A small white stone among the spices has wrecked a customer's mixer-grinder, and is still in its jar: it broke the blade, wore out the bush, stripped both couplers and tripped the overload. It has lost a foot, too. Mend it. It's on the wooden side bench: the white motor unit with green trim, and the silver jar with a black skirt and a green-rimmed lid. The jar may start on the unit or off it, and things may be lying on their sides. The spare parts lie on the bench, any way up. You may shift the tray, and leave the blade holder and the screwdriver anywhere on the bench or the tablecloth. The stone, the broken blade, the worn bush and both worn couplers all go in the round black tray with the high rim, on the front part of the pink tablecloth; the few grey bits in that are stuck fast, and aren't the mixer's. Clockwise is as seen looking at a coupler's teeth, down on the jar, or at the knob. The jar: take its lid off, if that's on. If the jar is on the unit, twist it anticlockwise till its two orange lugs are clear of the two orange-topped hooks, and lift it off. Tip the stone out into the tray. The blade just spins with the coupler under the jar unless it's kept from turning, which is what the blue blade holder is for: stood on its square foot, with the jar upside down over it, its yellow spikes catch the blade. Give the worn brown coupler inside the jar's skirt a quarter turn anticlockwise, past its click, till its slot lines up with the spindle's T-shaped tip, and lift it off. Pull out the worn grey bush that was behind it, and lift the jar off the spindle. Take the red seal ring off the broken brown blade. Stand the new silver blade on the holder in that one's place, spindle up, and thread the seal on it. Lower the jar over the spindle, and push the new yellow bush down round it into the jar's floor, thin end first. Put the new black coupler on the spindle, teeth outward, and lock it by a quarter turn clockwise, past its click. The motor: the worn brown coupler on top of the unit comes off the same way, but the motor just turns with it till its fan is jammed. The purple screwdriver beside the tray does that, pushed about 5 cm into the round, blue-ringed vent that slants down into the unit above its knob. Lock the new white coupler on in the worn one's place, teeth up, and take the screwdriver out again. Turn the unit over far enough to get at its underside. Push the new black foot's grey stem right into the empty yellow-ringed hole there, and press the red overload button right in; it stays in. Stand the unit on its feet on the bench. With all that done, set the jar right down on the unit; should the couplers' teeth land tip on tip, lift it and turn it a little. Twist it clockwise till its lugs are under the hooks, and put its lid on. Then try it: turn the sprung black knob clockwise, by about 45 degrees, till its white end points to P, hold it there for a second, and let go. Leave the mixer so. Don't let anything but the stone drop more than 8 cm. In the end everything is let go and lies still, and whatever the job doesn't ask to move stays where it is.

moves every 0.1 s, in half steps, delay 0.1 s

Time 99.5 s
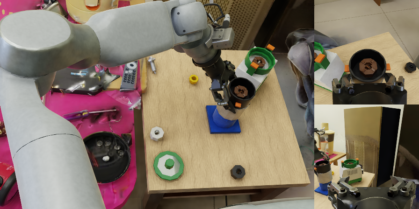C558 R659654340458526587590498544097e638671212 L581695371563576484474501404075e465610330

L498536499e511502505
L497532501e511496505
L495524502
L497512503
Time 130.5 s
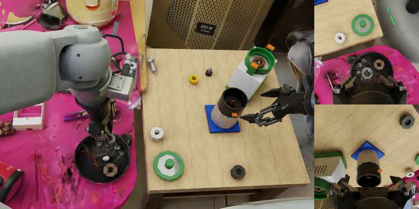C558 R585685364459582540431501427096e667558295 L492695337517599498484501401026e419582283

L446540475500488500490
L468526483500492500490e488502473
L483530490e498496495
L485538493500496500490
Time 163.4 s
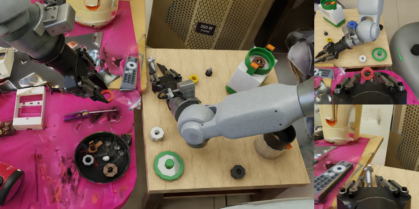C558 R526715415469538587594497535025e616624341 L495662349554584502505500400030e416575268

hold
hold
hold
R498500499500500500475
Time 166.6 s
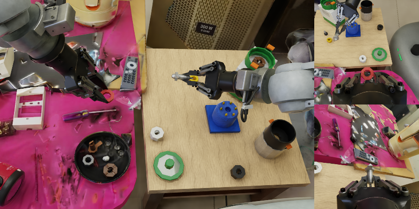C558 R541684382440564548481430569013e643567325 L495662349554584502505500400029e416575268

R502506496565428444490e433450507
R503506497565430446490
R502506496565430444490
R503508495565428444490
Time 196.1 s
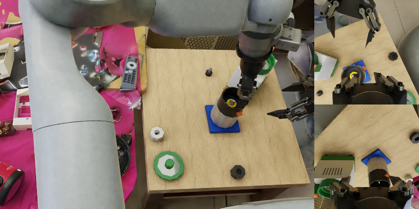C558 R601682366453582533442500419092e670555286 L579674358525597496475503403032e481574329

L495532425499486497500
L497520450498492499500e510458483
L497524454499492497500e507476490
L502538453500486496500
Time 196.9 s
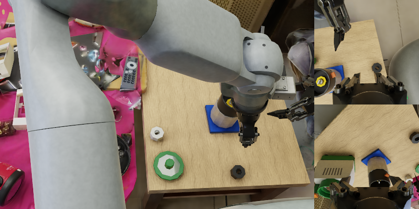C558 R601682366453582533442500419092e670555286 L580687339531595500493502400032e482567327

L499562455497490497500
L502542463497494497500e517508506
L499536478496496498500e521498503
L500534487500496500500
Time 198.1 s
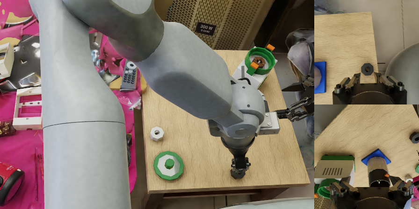C558 R601682366453582533442500419092e670555286 L580705329534594502502501400032e486574330

L500512491498498499500
L500508496
hold
hold
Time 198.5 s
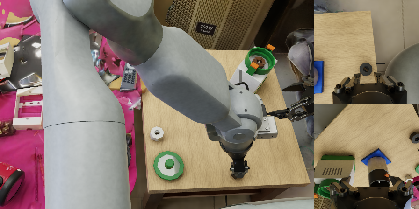C558 R601682366453582533442500419092e670555286 L580706328534594501503500400032e486576331

hold
hold
L499500502500500500515
L500500500500500500515
L500500500500500500511
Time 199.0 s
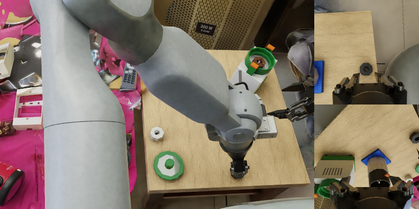C558 R601682366453582533442500419092e670555286 L580707328534594501503500400045e486576331

hold
hold
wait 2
L506514501500496500500
L510526502
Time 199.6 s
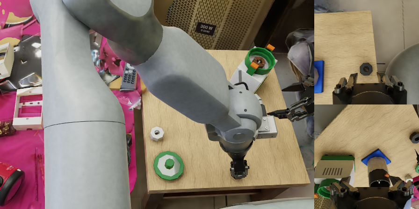C558 R601682366453582533442500419092e670555286 L581708329534594502505500400046e487577331

L509530500500494500500
L506522505
L506518501e497528507
L505514503e495528506
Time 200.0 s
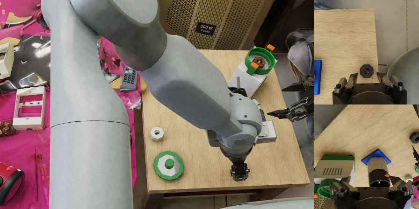C558 R601682366453582533442500419092e670555286 L582713329534594503507501400046e489581333

L509508500
L510506502
L510506502
L511508501
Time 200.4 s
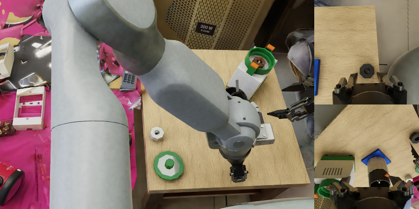C558 R601682366453582533442500419092e670555286 L583715329534594503507500400046e489585334

L508508502
L504504502e495514502
Le493510501
L504496502
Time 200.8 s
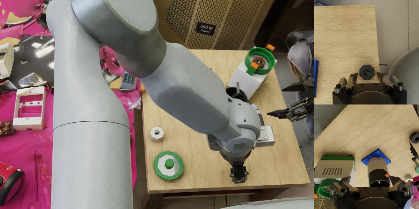C558 R601682366453582533442500419092e670555286 L583717329534594503507500400046e489586334

L506494501
L506494501
L504496500
L503496499
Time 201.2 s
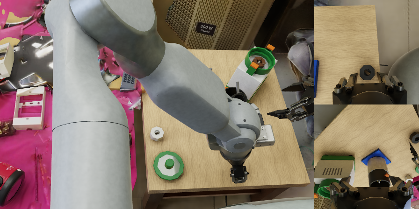C558 R601682366453582533442500419092e670556285 L583716329534594503507500400046e489587334

L503498499
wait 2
R478492499500502515460 L503498499500500500460
R458484496500504529460 L502498501500500500460
R451480497501506536465 L500498500498500499465
R452480495500506538485 L500500500498500499465
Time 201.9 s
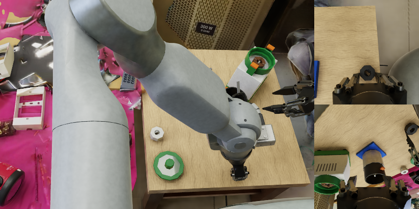C558 R592678365439571535441489420050e675562284 L583716329534594502507500400036e488585334

R452482495498506539495 L501472503500500500465
R453482496496504538500 L500444500
R454478499498502537500 L480436495496490489490
R455478501499504535500 L455450488490480480490
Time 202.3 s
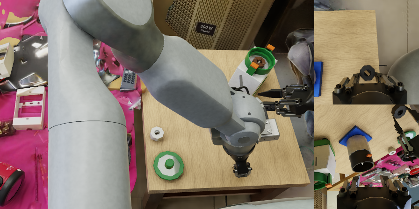C558 R583675363425556534445473421048e680572282 L583708329537593503510499401036e483583332

R471486502499504522500 L456476486491484487490
R469484501498500523500 L456480486489484486490
R456478500498500532500 L450470490486478478490
R453478501497500536500 L436468499484474477490e392490448
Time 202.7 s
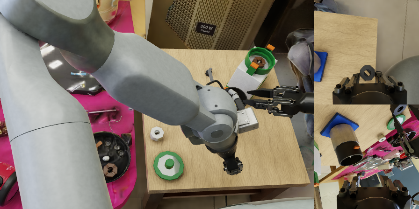C558 R575671362415540534450461422048e683581285 L573701329549587502524489404036e464581326

R451476502496498538500 L445466495481476478490e404490445
R453476502497498536500 L450466503481476478490
R452478500496496533500 L451466510480476477490
R450478499496494533500 L456466515478476477490
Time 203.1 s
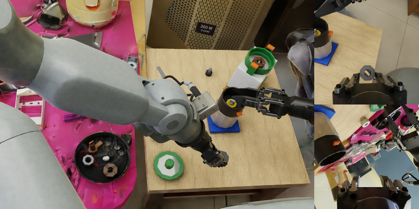C558 R565666361407517532464446424048e681589294 L564693330563577500536471412036e444582314

R449480501496494533500 L458466520478476477490
R448480498496494533500e478558554 L460468525477478478490
R446478497496492533500e477566549 L462468529477478478490
R468484503499496522500 L465466532477480478490
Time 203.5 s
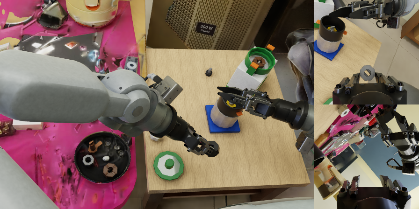C558 R555662360404494527483436425048e677597304 L556684334577564499542447426036e430586302

R487494505501498507500 L463468532475480478490
R497498505 L465468537474480479490
Re508514488 L465470537472482478490
Re511518485 L470468541473484477490
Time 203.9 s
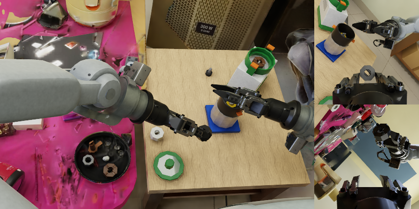C558 R553662360404492526485435425048e676601305 L551677339586551498540430441036e425589297

R504496506 L472470547472484478490
R502496505 L478468552472486478490
L481464555472488478490
L487466558474490479490
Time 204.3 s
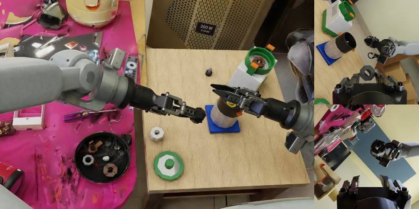C558 R554661360404492527485435425048e677603304 L547670348593536497532413462036e425591297

Re509514486 L491470553477492483490e523492531
Re509516484 L493478543484494488490e525484531
R502496505 L493490534486496491490
R501498503 L495494526488496492490
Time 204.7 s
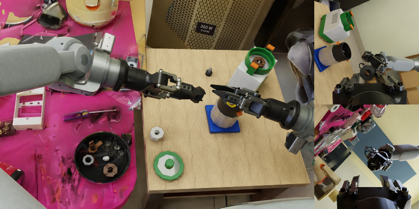C558 R554661360404492527485436425048e678604302 L546664357597524497523406476036e429590302

L496496522489496495490
L498492519494498495490e524480524
L501492516495500496490e528474526
Re507510490 L497500512494500499490
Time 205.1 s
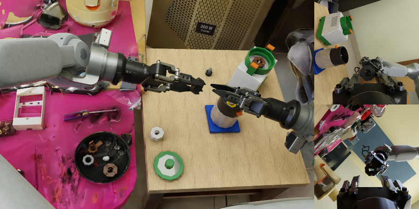C558 R554661360404492526485436425048e679605302 L546662360598520497519404481036e432589305

Re508512488 L495500511495498497490
R503498503 L498498510495498497490
L498500508e524478520
L498498508496498498490e529472522
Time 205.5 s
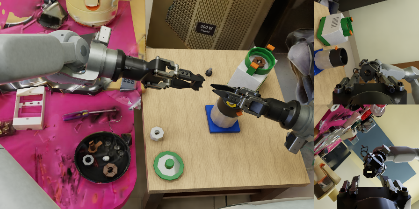C558 R554661360404492527485436425048e679606301 L547661362598518497517403485036e434587308

L496504505
L495506502
hold
hold
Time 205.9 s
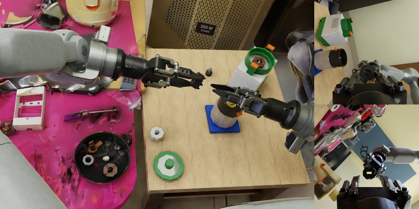C558 R554662361404492527484436425048e678606302 L546661363598518498518403485036e437585309

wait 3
R483498508
R470496513
R464492512
R472494507
R478496505
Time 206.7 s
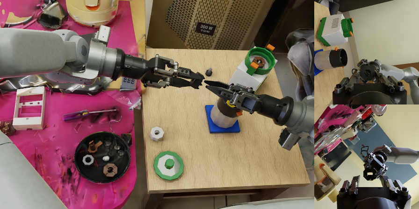C558 R548661363404492527485436425048e677606305 L546661363598518498518403485036e437585309

R480498506
R482498505
R485498504
R488498503
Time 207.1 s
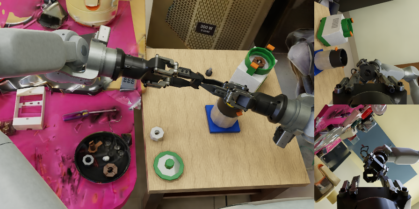C558 R546661364404492527485436425048e675607307 L546661363598518498518403485036e437585309

R488498503
R486498502
R488498503
R493498501e500508500
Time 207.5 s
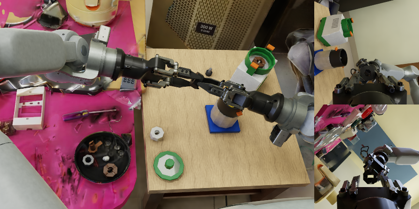C558 R544660364404492527485436425048e674607308 L546661363598518498518403485036e437585309

Re502508496
hold
hold
hold
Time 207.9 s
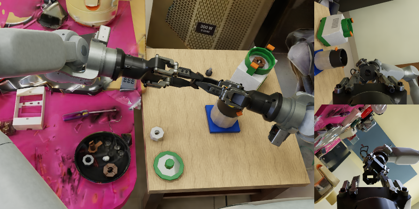C558 R543660364404492527485436425048e674608308 L546661363598518498518403485036e437585309

hold
R500500500500500500460
R500500500500500500460
R500500500500500500463
R500500500500500500466
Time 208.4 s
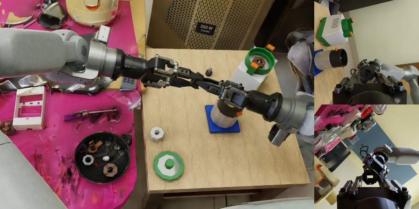C558 R543660364404492526485436425035e674608308 L546661363598518498518403485036e437585309

R500500500500500500466
R500500500500500500466
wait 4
L500500500500500500514
L500500500500500500511
L500500500500500500509
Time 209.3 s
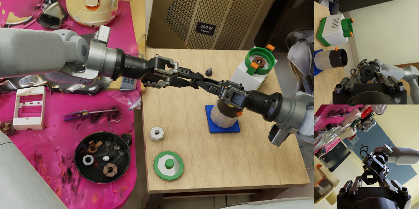C558 R543660364404492527485436425035e674608308 L546661363598518498518403485044e437585309

hold
hold
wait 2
L480496500
L462492500
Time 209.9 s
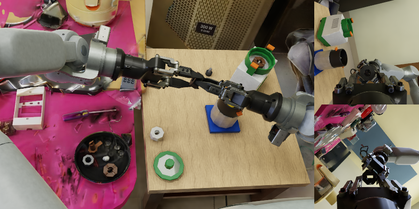C558 R543660364404492527485436425035e674608308 L545661362598518497518403485045e436584309

L449492505
L448494503e504476495
R520506500492498494490 L468498503e516472508
R538512498486496487490 L488504501
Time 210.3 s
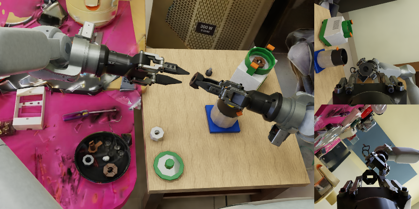C558 R544661364403494525485434426035e675606306 L536659363598518498518403485045e435582307

R540512505480498482490
R528514506472498478490 Le520484514
R523508508471498478490 Le525482518
R523510508472498478490 L499504497
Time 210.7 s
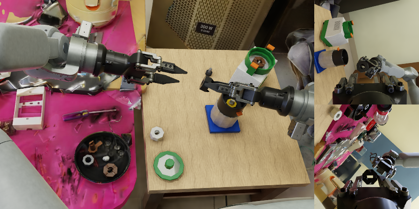C558 R551665365404514523475425439035e679601301 L536659363598518498518403485045e438579309

R522510510473500477490 L498504499
R520512509472500476490
R518508508473502477490 Le518490513
R520512509473502477490 Le520486514
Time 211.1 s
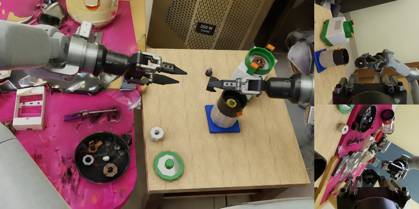C558 R555668367408535518461419456035e680595298 L536659363598518498517403485045e440577310

R520512509473502477490
R519514511474504475490
R519512511475506473490
R517512510477506474490
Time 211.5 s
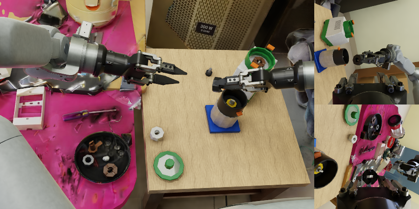C558 R560671369417554512445421474035e678590300 L536659363598518498518403485045e442576311

R517512510477506474490 Le512494508
R518516508475506473490 Le514494509
R519514511478508472490
R519516511478510470490e452436537
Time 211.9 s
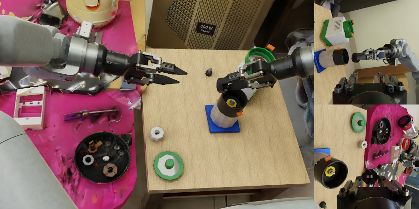C558 R564674371429570506429430492035e672582305 L536660363598518498518403485045e443575312

R520516509480510471490e442430539
R523520508479510468490
R524520509479512468490
R521516512481512469490
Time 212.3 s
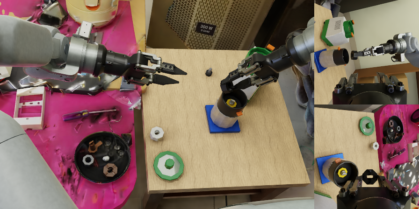C558 R569677372445584499417446509035e662570312 L536660363598518498518403485045e443575312

R521516512484512468490
R523516513484512468490
R523516513484514468490e436476534
R524516515486514467490e438486533 Le510496507
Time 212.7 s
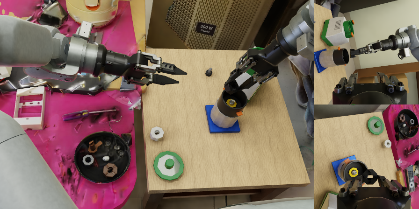C558 R575681374467594491408471526035e648562319 L536659363598518498518403485045e444575312

R507508510493508481490 Le510496507
R505506509494506484490
R512508508491510481490
R511510509494508480490e468506521
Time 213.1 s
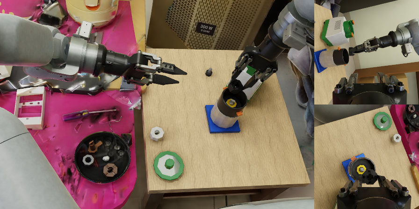C558 R577682376478597488407483532035e641561323 L536660363598518498518403485045e445574312

R506506505497504488490e491514514
R498504504497504492490
R504502506498506490490
R505506504497506488490
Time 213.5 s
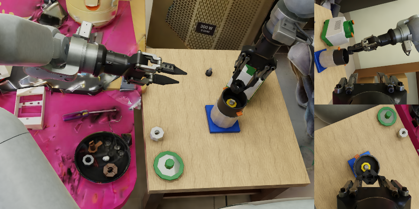C558 R579684377486598486407492536035e637562326 L536660363598518498518403485045e445574312

R507506503495508487490
R507508503495508487490e482512516
R505504504497504492490e493512510
R495500502
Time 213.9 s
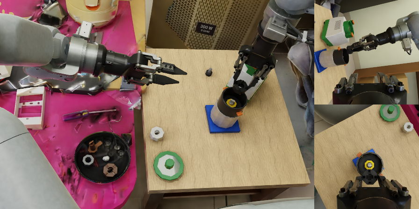C558 R581685377493598483409501540035e633562328 L536660363598518498518403485045e445574312

R497498503
R496500500
R496500498
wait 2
R493506486
R488514474500504500490
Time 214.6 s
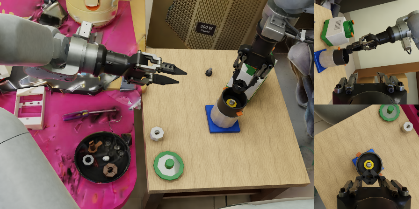C558 R579686376493598484409500541035e633563328 L536660363598518498518403485045e445574312

R487518465500506500490
R488518468
R495512478
R501510489
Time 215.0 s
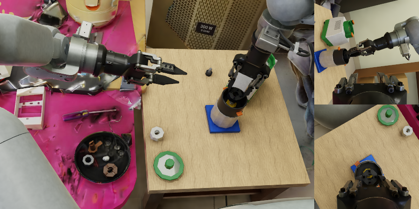C558 R577688371492598484410500543035e634563328 L536660363598518498518403485045e445574312

R503510497
R503514499
R503514499
R504514500
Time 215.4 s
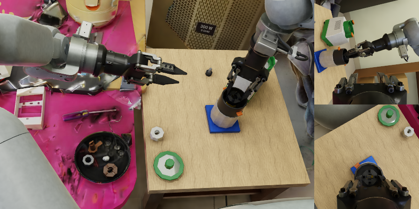C558 R577690371492598484410500543035e634564328 L536660363598518498518403485045e445574312

R504514500
R503512499
R503510499
R502510501
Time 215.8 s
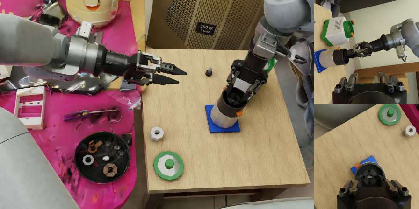C558 R577692371492598484410500543035e633564329 L536660363598518498518403485045e445574312

R500510500
R502510501
R502512501
R501510498
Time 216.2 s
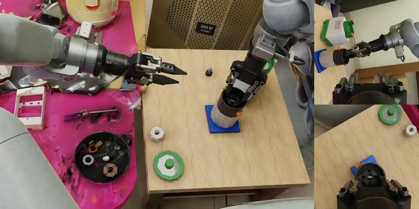C558 R578694371492598484410500543035e633565329 L536660363598518498518403485045e445574312

R501506498
R501504498
R501504498
R501506498
R501506498
R501504498
R501504498
R501506498
R501506498
R501504498
R501504498
R501506498
R501506498
R500504500501518498490
R498504499501534498490
R498504499500538500490
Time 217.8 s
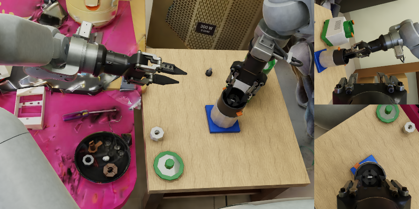C558 R577694371491599485418501557035e634565329 L536660363598518498518403485045e445574312

R500504500499538502490
R500504500501540503490
R500504500502540501490
R500504500500538500490
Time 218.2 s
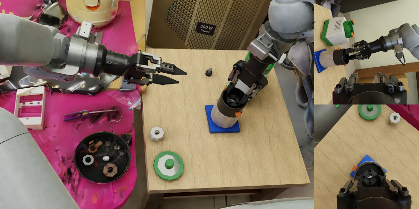C558 R577694371487599488434501576035e637565327 L536660363598518498518403485045e445574312

R500504500500538500490e526510492
R500504500502538501490e528512491
R500502500501538503490
R500502500499538502490
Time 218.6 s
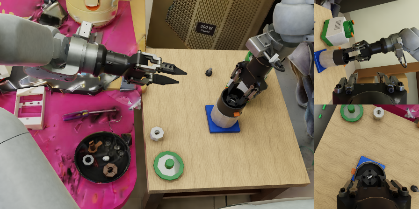C558 R577694371484598493461501592035e642566325 L536660363598518498518403485045e445574312

R500502500500538500490
R500504500502538501490
R500504500502538501490
R500502500500538500490
